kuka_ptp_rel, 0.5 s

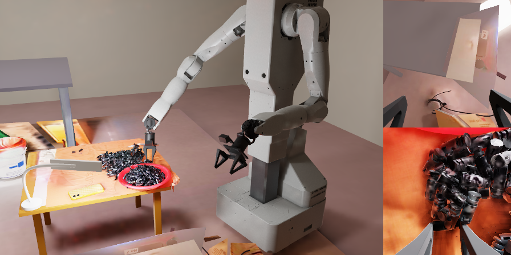R joints -34 -40 72 41 -28 -1 36, 571 -371 18, 27 39 -88, 84 -55 1, 28. L joints -7 8 1 -96 1 39 -1, 589 293 237, 77 9 -63, 1 -99 -13, 89. Torso joints -310. Base. Camera 1453 1257 885, -55 -76 -34, -81 59 0

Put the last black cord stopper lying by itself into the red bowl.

R: PTP_REL {A1 0.62, A2 -4.68, A3 -0.15, A4 8.45, A5 -0.41, A6 -3.32, A7 -0.37}
R: GRIP(18.7)
